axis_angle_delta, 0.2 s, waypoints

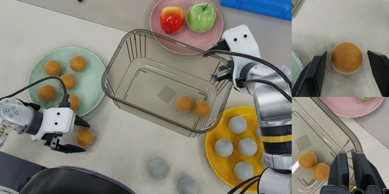R 397 -102 119, 44 40 -80, 67 -74 -1, 7. L 177 142 30, 16 -74 -65, -97 -24 3, 51. Camera 68 -43 695, 35 12 -93, 33 -94 0

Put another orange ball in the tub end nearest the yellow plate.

right position: 0.0 0.0 0.0; rotation: -0.28 0.49 -0.83 0.1; gripper: 0.0
left position: 0.2 -0.4 -0.8; rotation: -0.48 -0.85 -0.22 0.4; gripper: 5.3
